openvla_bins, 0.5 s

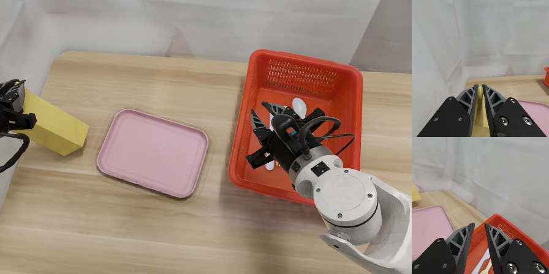R 101 -45 675, -39 -59 71, 82 -57 -3, 22. L -335 -89 651, 15 -62 77, 99 16 -6, 8. Camera 802, 0 -41 -91

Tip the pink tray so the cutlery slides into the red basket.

128 128 128 128 128 128 68 128 128 128 128 128 128 0
